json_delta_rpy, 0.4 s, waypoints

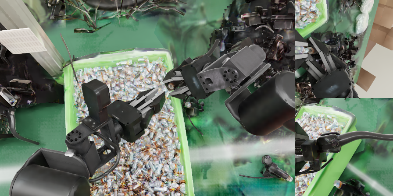R 362 -67 171, 16 53 -83, -86 -34 -38, 28. L 331 -21 202, 50 -80 -34, -64 -61 47, 14. Camera 159 29 860, 25 -4 -97, -16 -99 0

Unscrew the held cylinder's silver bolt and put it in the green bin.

{"right": {"position": {"x": 22.5, "y": -22.3, "z": -10.4}, "rotation": {"roll": -5.6, "pitch": -16.1, "yaw": 16.7}, "grip": 0.00}, "left": {"position": {"x": -7.7, "y": 10.7, "z": -19.7}, "rotation": {"roll": 6.2, "pitch": 2.4, "yaw": -0.4}, "grip": 0.00}}
